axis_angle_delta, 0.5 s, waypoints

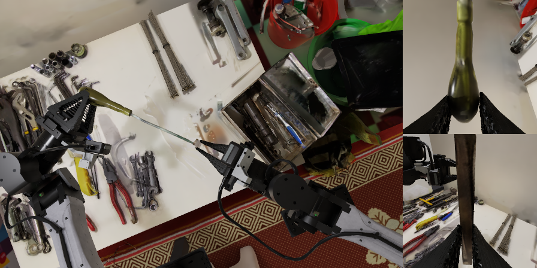R 305 12 290, 78 61 -14, 62 -78 0, 14. L 489 184 294, 49 -87 1, -9 -6 -99, 32. Camera 295 22 874, 6 -3 -100, -40 -92 0

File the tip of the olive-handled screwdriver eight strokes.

right position: -0.1 -0.3 -3.4; rotation: -0.61 0.78 -0.11 4.6; gripper: 0.0
left position: 0.3 0.1 0.0; rotation: -0.33 0.36 0.87 0.8; gripper: 0.0
